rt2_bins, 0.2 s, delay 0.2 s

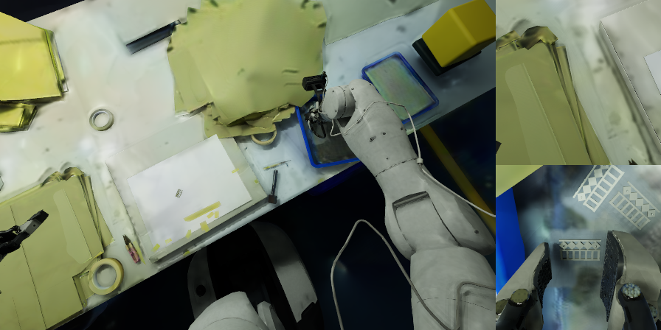R 467 -497 27, 26 -5 -97, -19 -98 0, 35. L 450 343 250, 77 -22 -60, -27 -96 0, 120. Camera 275 -160 713, 17 -7 -98, -38 -93 0

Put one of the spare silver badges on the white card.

0 128 128 128 128 128 128 217 128 128 128 128 128 128 0
